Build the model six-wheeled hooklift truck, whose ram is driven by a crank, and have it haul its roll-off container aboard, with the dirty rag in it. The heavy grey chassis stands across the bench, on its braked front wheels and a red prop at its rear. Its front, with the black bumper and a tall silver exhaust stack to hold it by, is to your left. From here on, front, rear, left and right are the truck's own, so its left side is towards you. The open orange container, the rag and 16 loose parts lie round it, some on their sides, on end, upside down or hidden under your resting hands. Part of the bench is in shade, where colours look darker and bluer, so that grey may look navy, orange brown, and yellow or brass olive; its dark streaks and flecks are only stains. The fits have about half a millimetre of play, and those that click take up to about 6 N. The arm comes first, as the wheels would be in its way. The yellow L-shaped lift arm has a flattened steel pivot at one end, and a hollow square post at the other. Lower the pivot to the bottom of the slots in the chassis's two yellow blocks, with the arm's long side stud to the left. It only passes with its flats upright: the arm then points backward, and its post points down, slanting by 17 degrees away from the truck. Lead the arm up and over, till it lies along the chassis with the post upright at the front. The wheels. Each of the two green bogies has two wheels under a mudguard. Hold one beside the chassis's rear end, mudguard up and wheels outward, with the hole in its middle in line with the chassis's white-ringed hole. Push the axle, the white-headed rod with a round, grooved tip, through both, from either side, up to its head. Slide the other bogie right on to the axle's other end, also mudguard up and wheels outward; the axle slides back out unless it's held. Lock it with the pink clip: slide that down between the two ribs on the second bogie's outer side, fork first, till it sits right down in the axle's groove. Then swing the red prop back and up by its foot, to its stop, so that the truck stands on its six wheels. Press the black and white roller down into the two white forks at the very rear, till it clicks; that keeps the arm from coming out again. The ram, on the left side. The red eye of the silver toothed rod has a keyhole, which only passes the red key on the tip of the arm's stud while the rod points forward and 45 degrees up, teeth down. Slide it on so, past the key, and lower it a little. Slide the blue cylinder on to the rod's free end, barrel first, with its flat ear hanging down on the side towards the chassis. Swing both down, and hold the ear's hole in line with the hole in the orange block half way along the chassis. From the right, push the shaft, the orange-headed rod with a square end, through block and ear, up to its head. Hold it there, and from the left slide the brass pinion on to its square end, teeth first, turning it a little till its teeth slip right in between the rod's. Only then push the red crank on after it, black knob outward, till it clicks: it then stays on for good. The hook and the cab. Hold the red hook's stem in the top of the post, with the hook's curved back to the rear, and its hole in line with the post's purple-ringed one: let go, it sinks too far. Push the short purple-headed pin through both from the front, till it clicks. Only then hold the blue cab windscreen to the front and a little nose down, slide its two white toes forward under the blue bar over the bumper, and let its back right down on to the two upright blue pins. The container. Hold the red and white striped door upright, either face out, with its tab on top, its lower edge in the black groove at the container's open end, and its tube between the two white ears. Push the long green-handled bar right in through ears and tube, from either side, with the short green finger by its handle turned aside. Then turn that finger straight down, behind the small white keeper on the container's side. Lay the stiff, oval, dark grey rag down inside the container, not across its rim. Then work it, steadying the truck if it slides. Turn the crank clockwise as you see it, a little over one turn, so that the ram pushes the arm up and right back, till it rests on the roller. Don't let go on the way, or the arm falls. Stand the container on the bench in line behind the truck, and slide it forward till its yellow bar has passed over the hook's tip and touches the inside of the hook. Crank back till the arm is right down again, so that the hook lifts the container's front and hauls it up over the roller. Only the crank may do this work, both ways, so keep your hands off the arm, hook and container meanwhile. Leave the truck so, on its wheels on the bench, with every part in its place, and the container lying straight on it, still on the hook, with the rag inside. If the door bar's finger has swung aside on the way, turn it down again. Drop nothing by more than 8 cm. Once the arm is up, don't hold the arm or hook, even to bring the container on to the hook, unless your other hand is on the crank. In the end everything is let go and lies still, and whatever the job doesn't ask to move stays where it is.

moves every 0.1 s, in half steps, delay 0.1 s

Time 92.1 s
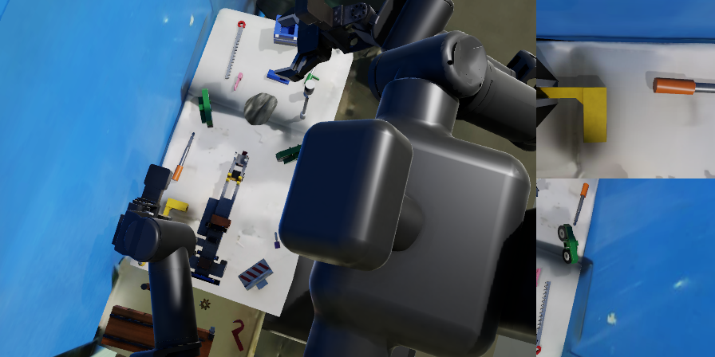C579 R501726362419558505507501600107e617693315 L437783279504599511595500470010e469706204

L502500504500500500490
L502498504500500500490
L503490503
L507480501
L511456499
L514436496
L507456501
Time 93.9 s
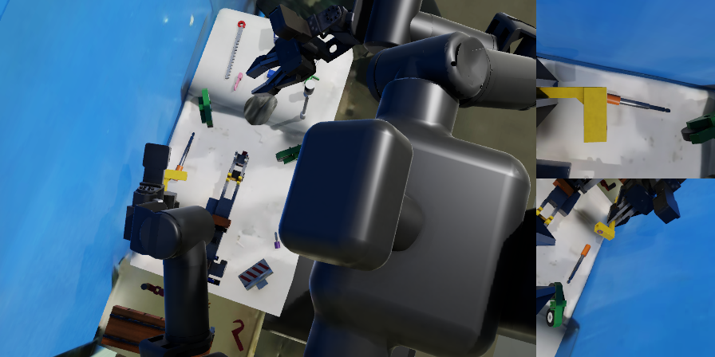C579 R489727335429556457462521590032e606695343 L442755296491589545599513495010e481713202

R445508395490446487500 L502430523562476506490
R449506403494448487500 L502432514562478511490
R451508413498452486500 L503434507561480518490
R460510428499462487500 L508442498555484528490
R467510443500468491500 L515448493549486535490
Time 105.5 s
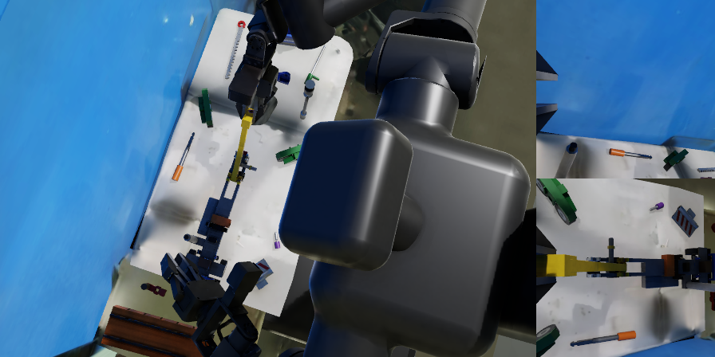C579 R489745331484585450405501533019e577681381 L454729257441542569562579504022e527688146

R477442436485498507490
R476446429485498507490
R475454421484498508490
R475462417483498506490
R473472413483498506490
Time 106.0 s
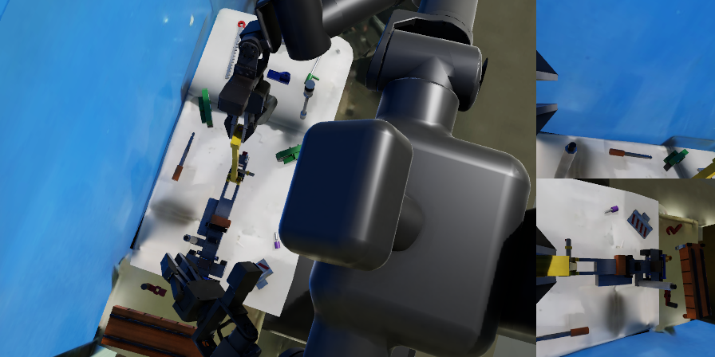C579 R483735315481578441405501533019e572689378 L454729257441542569562579504022e527688146

R473480413484498508490
R473492413485498507490
R474500415485498505490
R474510420485498505490
R476518423486500504490
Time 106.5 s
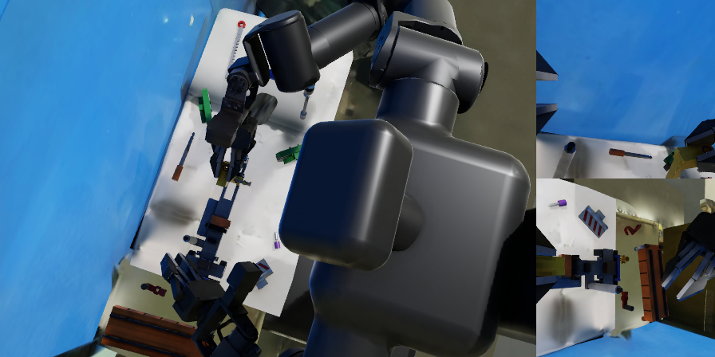C579 R476734292477567430405500532019e563703368 L454729257441542569562579504022e527688146

R479526430486500504490
R480532437486500504490
R481538445488500503490
R486542449488500503490
R487546458490500502490
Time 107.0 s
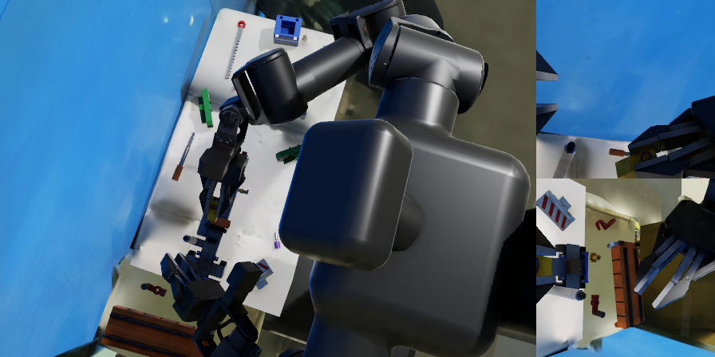C579 R471741277475558423405500531019e560711359 L454729257441542569562579504022e527688146

R489548466491500500490
R490546474492502502490
R492546477494502501490
R493546481494502501490
R493544485494502501490
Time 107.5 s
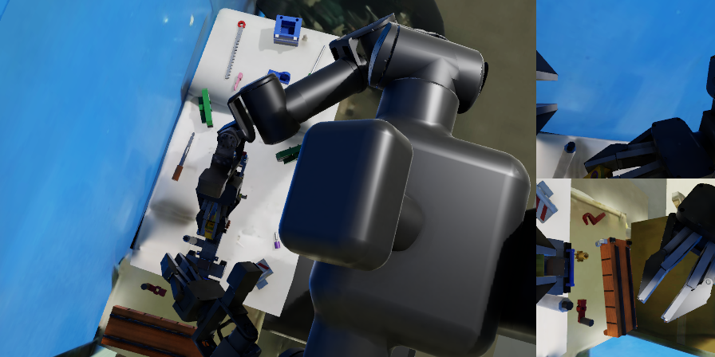C579 R468751269473551418405500531019e559715352 L454729257441542569562579504022e527688146

R497542488496502500490
R497540493496500500490
R497538495496500500490
R497538495496502500490
R498524501
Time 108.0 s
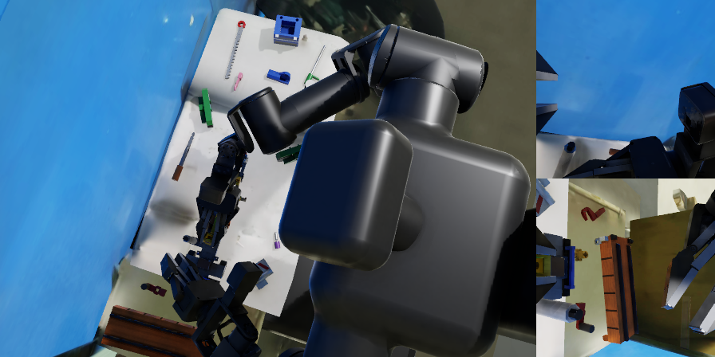C579 R467760265473546415405500531019e559717348 L454729257441542569562579504022e527688146

R502512504
R500506504502500499514
R500506504502500499511
R500504504502500499508
hold
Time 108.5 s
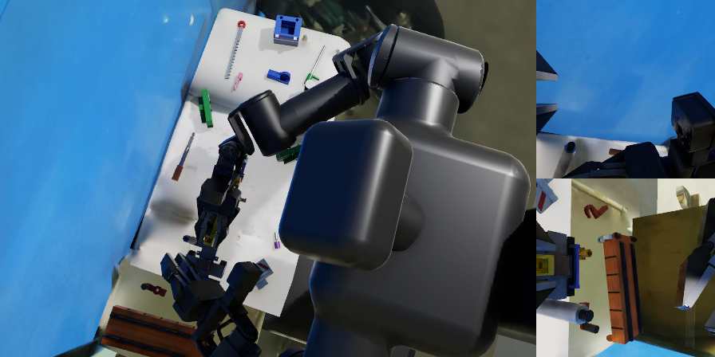C579 R467762265472546416405500531029e559718347 L454729257441542569562579504022e527688146

hold
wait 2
R504494509
R506490517
R510476531
R514464540
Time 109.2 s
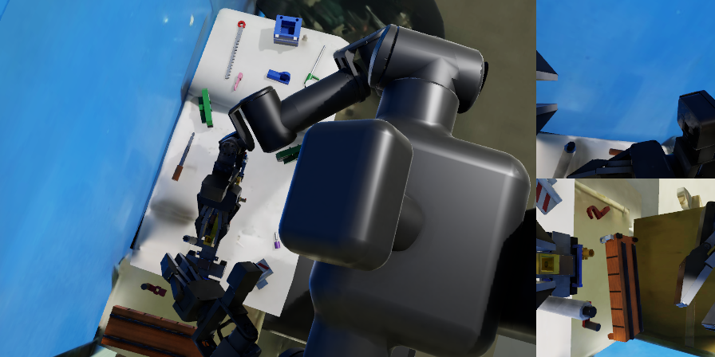C579 R468759269473547416405500531029e560717349 L454729257441542569562579504022e527688146

R509476524
R503494507
hold
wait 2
R501500522507496501500
R497500546515492504500
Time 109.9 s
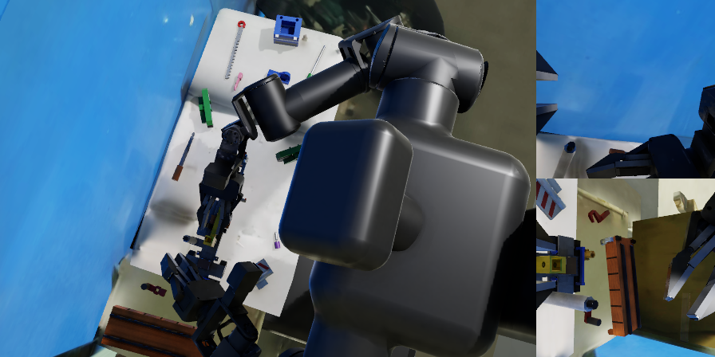C579 R470757275475549417404499529029e561713356 L454729257441542569562579504022e527688146

R491498577526486508500
R493496594530482508500
R487494611537482509500
R487492620542482509500
R488492622542482509500
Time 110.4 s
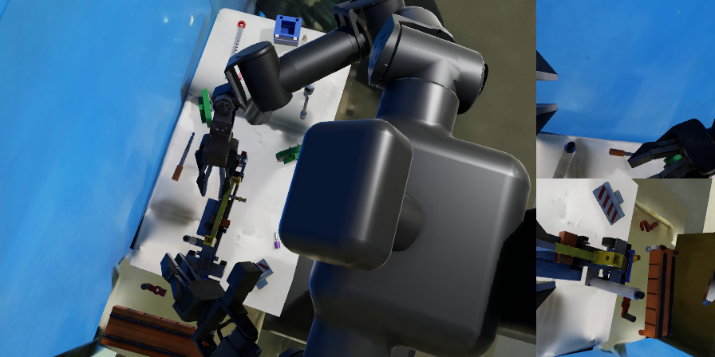C579 R469757301484572433401487510029e558704367 L454729257441542569562579504022e527688146

R489494624543482507500
R489498624544484504500
R489502624546488503500
R491506614542490500500
R492510603538490500500
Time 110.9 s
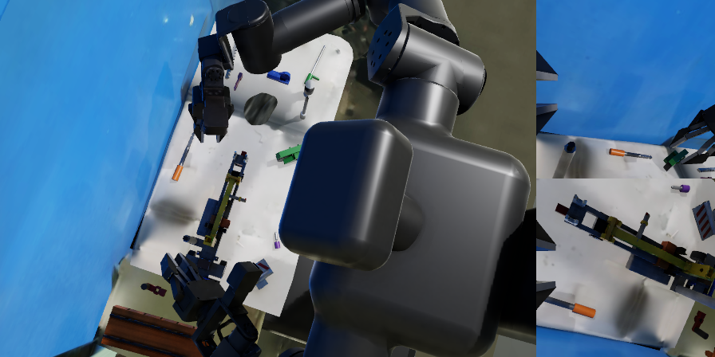C579 R467757330489591461401485492029e555695376 L454729257441542569562579504022e527688146

R492516583530494499500
R493522565526496499500
R493524538519496498500
R497524517513498499500
R496512502
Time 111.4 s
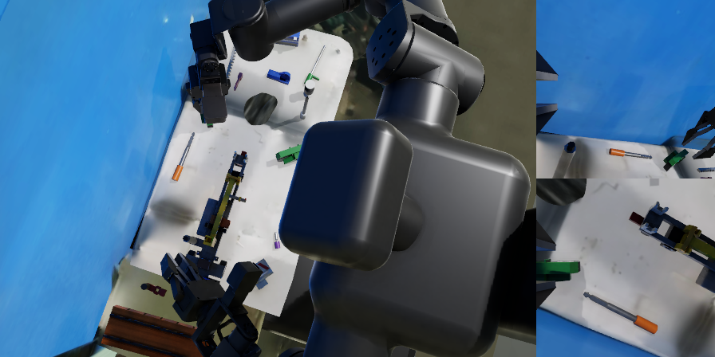C579 R466763344491598481402488485029e553692379 L454729257441542569562579504022e527688146

R497504499
hold
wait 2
R497512499
R496522495
R498528492497500499500
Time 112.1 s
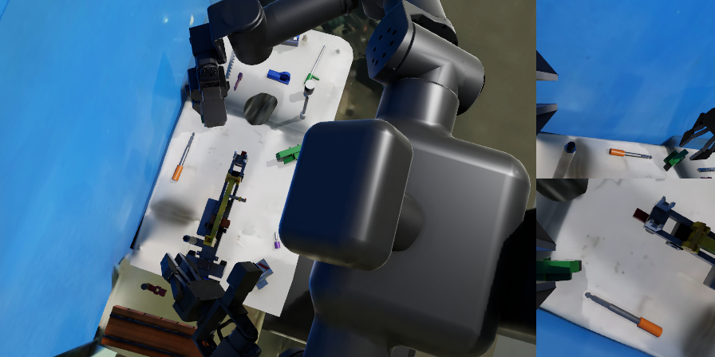C579 R465765344491598482402488485029e552693377 L454729257441542569562579504022e527688146

R498524492
R500524496
R499528494
R502522495
R502516495
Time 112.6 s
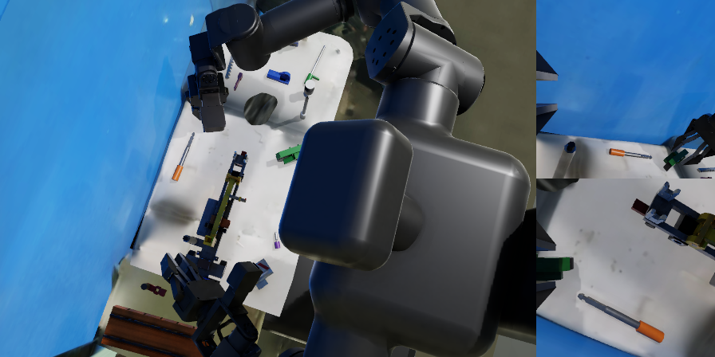C579 R465771342491598481402488485029e550696375 L454729257441542569562579504022e527688146

R501516497
R501514497
R501510497
R501506497500500500471
R502504499500500500471
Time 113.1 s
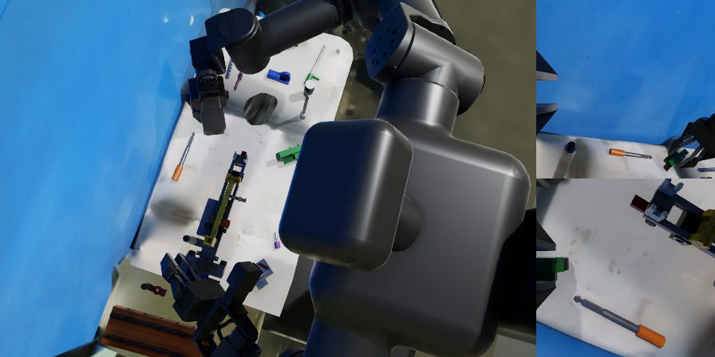C579 R464773342491598481402488485016e550697375 L454729257441542569562579504022e527688146

R502502499500500500484
R502502499500500500486
R502502499500500500486
R502502499500500500486
R504492498
R507484497
R512458497
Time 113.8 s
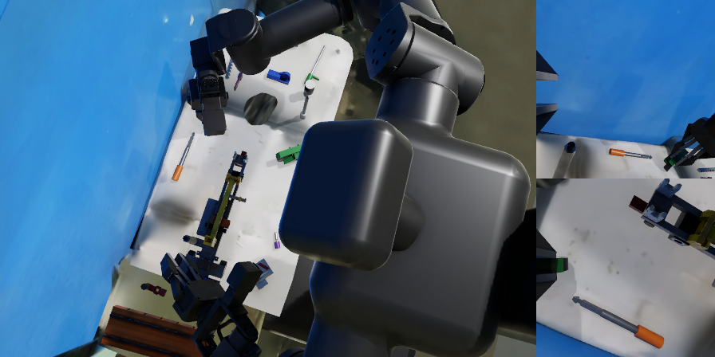C579 R465772342491598481402488485015e551696375 L454729257441542569562579504022e527688146

R515438495
R507456497
R503486497
R503500497
hold
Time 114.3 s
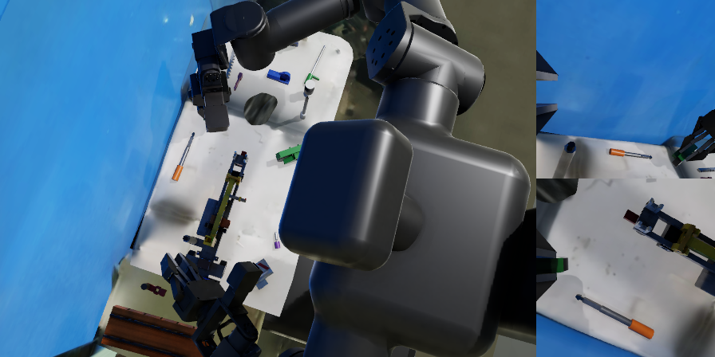C579 R467764341490598481402488485015e553694377 L454729257441542569562579504022e527688146

hold
R506480495499504498490
R513460490499508498490
R524444471500512500490
R537438452500516500490
R551448424499518498490
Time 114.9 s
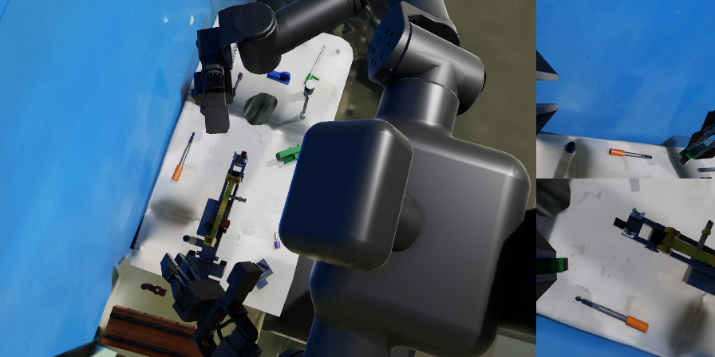C579 R472754336490598482401489495015e555695376 L454729257441542569562579504022e527688146

R558462407499520498490
R562484390497518497490
R560498386496518495490
R556520386496518495490
R551536386497518497490e463552440
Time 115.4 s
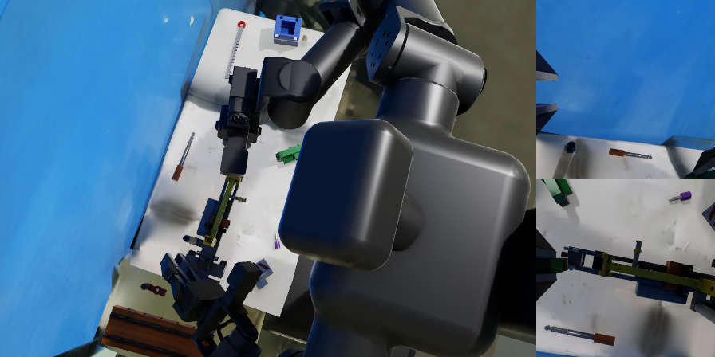C579 R485751312488598485402490516015e555704367 L454729257441542569562579504022e527688146

R541554406497516495490e472546438
R526566427499514494490
R510568456500514496490
R504564474498510496490
R498546492501510497490
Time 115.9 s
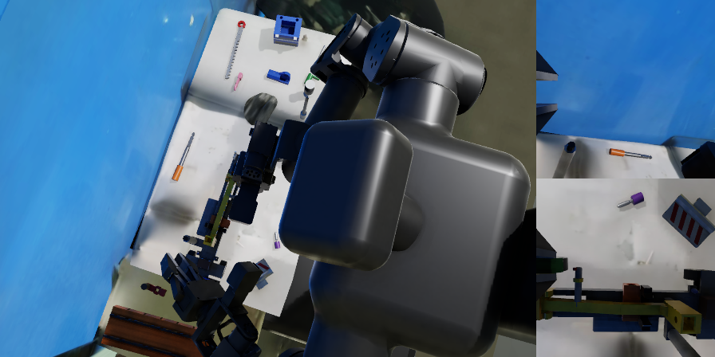C579 R490767296489598486405494530015e552715353 L454729257441542569562579504022e527688146

R497530499501508497490e524516471
R496514502e520510482
R501506502
hold
hold
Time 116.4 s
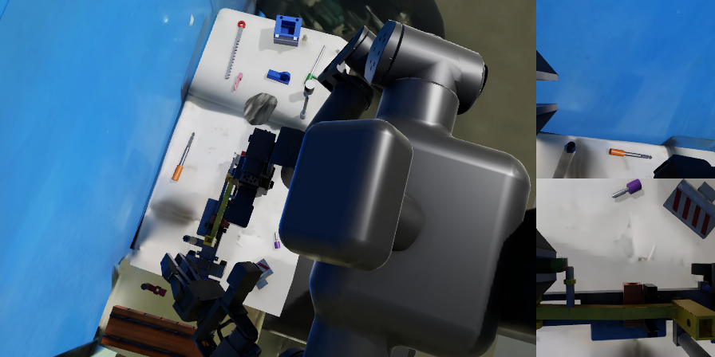C579 R490770296489598486406494533015e555717349 L454729257441542569562579504022e527688146

hold
R497504499501498502490
R495504498
R497508499
R498508501e516504491
R498510501e519504489
R502508499
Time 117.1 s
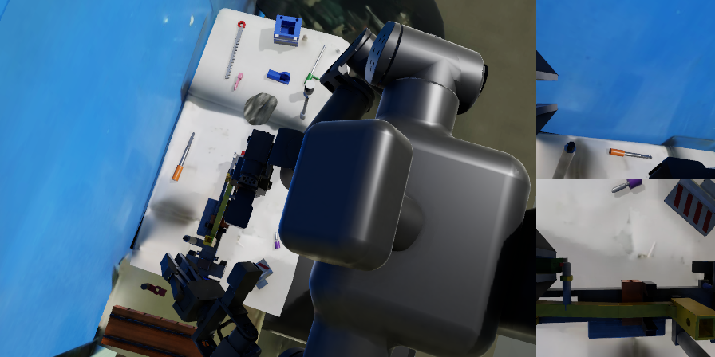C579 R488772296488598486405493532015e556717348 L454729257441542569562579504022e527688146

hold
hold
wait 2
R500500500499500503490
hold
R502502499
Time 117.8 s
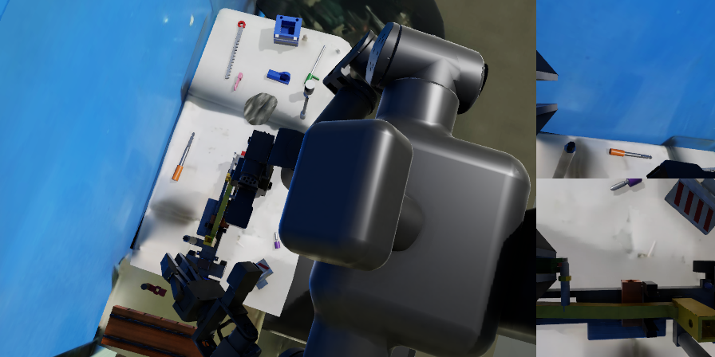C579 R489772296488598486406493532015e558718347 L454729257441542569562579504022e527688146

R500506500
R500508500
R500508500
Re509504491
R500500500
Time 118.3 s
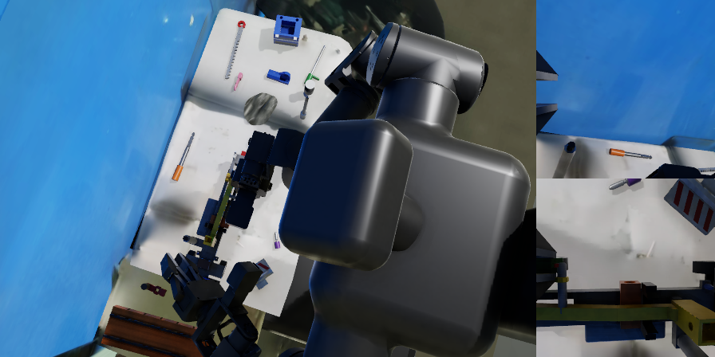C579 R488773295487598486405492532015e558718347 L454729257441542569562579504022e527688146

R500500500
hold
hold
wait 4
R500500500500498500514
R500500500500498500509
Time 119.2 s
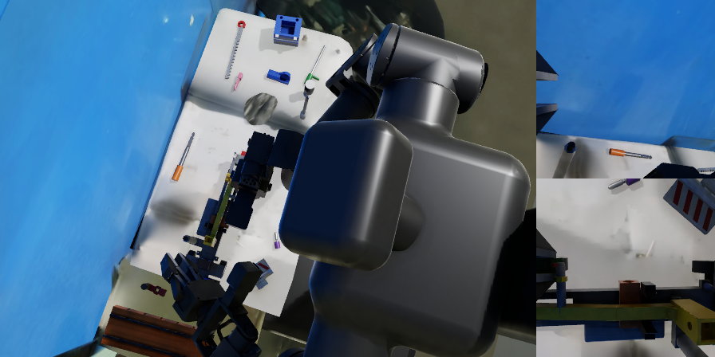C579 R488773295487598486405492532016e559718346 L454729257441542569562579504022e527688146

R500500500498500501506
hold
hold
hold
R501492502
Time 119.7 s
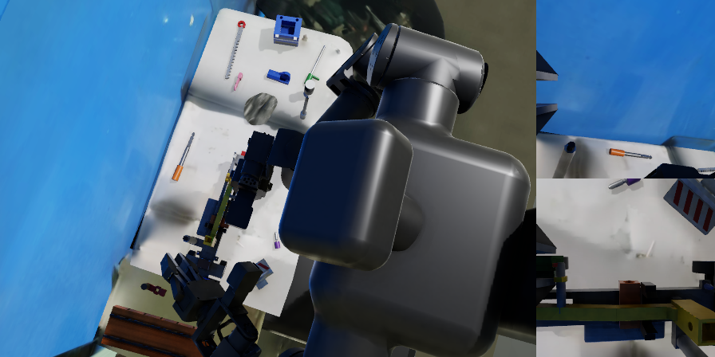C579 R488773295487598485405492532023e559718346 L454729257441542569562579504022e527688146

R501488502
R503472505
R503456507
R506460523503488507506
R511470539507476515506
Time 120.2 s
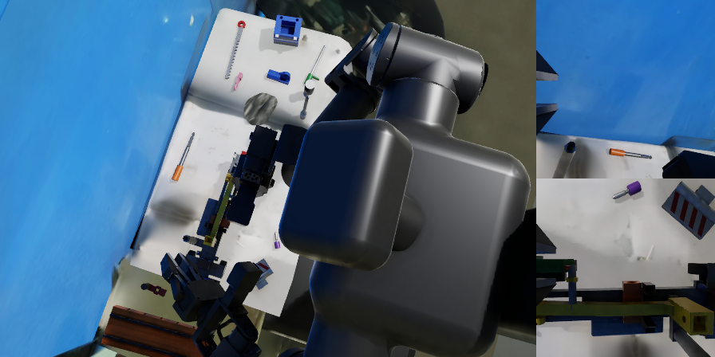C579 R489766297486598486405491528025e561713353 L454729257441542569562579504022e527688146

R529476564508466518500
R542476577508460523500
R558482588517460527500
R572488586526460528500
R588500572536458521500
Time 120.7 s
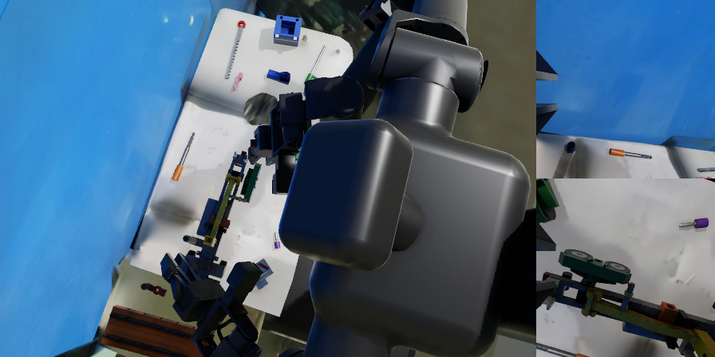C579 R500761317467594491406466491028e575693374 L454729257441542569562579504022e527688146

R592506561546456518500
R588516543544452515500
R581524537543450513500
R572530542550460508500
R571534544556468503500
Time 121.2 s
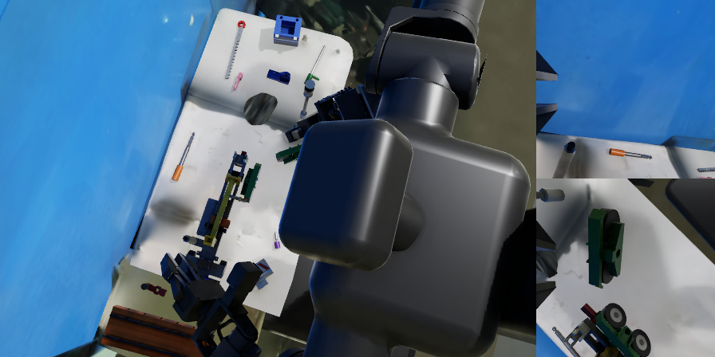C579 R519764332448584517430470435028e585676381 L454729257441542569562579504022e527688146

R559538541556480503500
R550540541554488504500
R533538529544494504500e532548459
R522536523537498505500e529546458
R513526518527502505500
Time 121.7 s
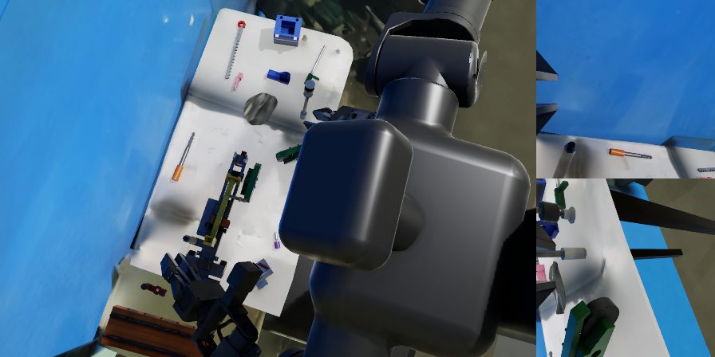C579 R527771340442569544437496423028e589682375 L454729257441542569562579504022e527688146

R508520512517500503500
R503508507509500500500
R502504504
hold
hold
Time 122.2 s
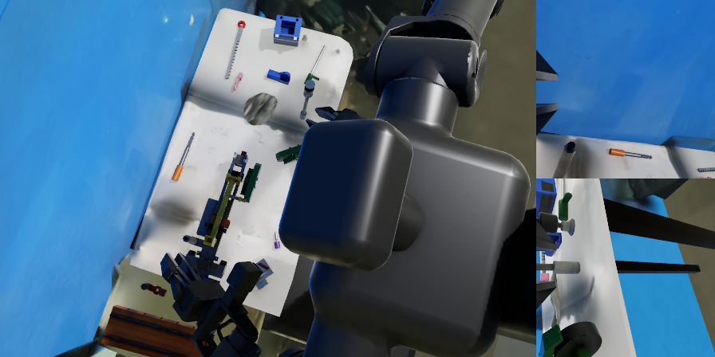C579 R528774342442565549437501423028e591687371 L454729257441542569562579504022e527688146

hold
R494508505501502502500
R485516511499504503500
R481518515
R484512512
R485512511
R484516512
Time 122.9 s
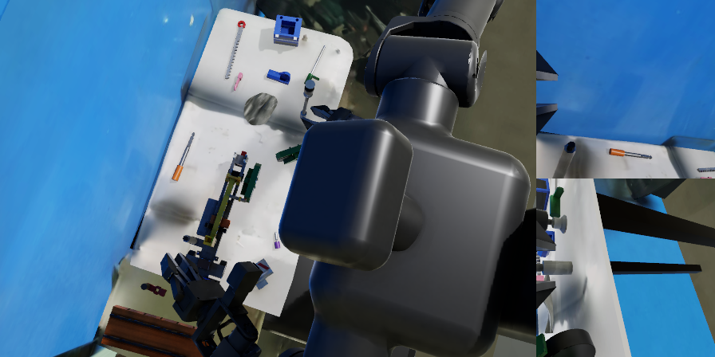C579 R525778344442565550435500424028e590689370 L454729257441542569562579504022e527688146

R485512511
R489508509
R491508509
R492506506
R493504503
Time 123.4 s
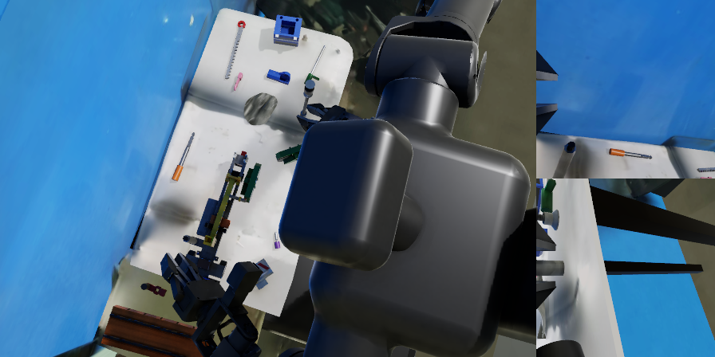C579 R523780347442564550435500424028e589690370 L454729257441542569562579504022e527688146

R495502503500502500472
R496500502500502500472
R498500501500500500484
R498500501500500500486
R498500501500500500486
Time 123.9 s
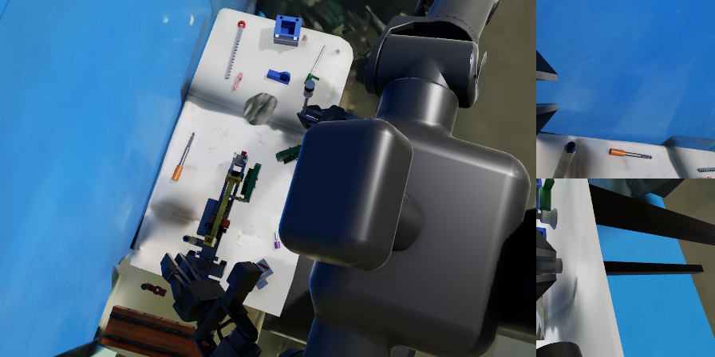C579 R522781347442564550435500424015e589689371 L454729257441542569562579504022e527688146

R498500501500500500486
R498490501
R498480501
R498456501
R499436498
R498458496
R498488496
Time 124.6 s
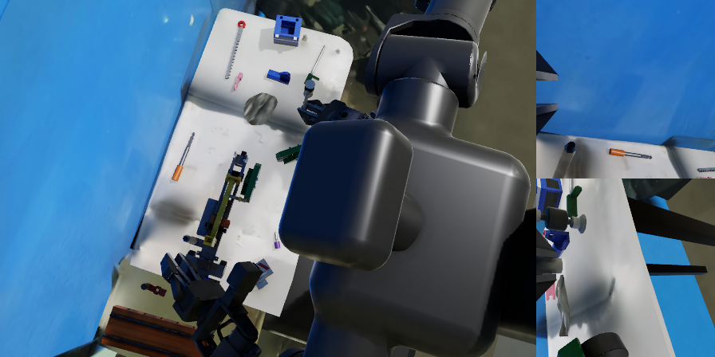C579 R522771347442564550435501424015e588684375 L454729257441542569562579504022e527688146

hold
hold
R502484495493498490490
R502470490487494477490
R498458466481492469490
R498456444478492462490
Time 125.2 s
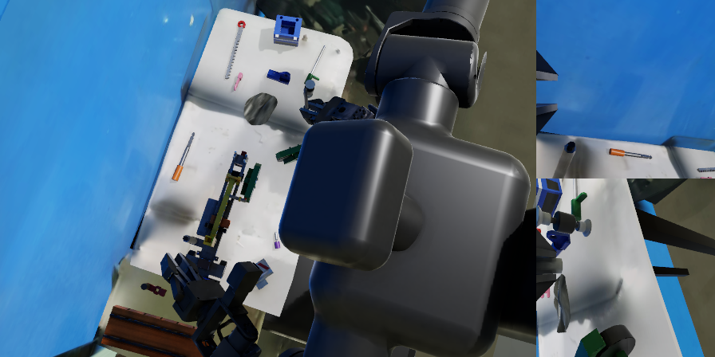C579 R524768344453578543437505422015e585680379 L454729257441542569562579504022e527688146

R498466424473490455490
R496476414469488452490
R489484410470488454490
R485492410470488454490
R483504411469490452490
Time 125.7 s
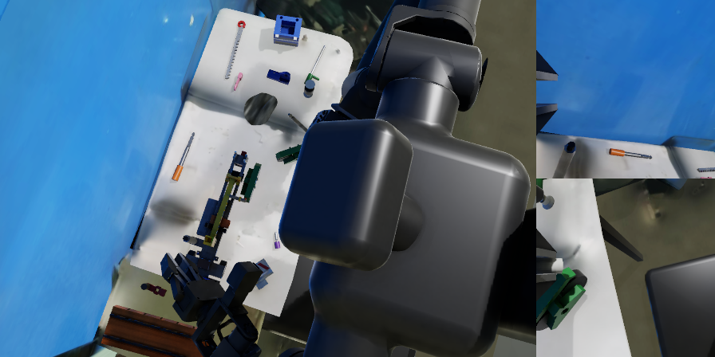C579 R528764318501599511451510413015e574687378 L454729257441542569562579504022e527688146

R481514416472490453490
R482522418471490452490
R484528417470490450490
R483536429475492454490
R483542440476492458490
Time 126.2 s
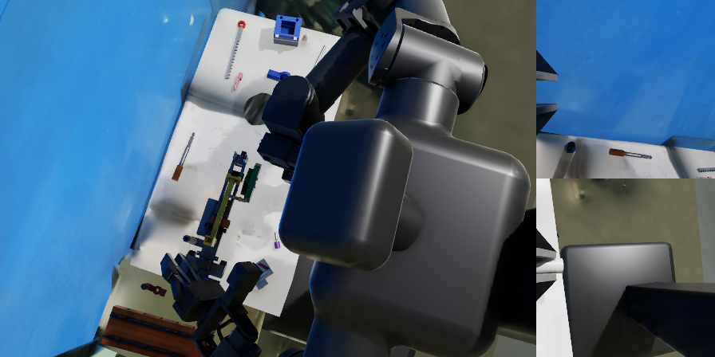C579 R527769298542590489463506407015e558704367 L454729257441542569562579504022e527688146

R484544461481492463490e413524463
R480542476486494469490e412510472
R480534496493496479490
R485524500494498487490
R493512503497498495490
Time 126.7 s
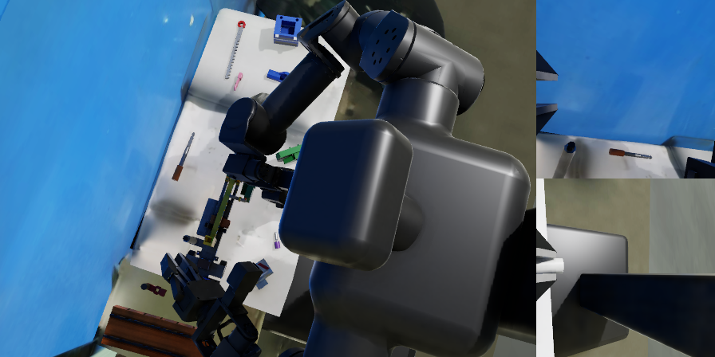C579 R524778291564574480468501405015e541710359 L454729257441542569562579504022e527688146

R496504502e481492507
Re486490509
R498502505
hold
hold
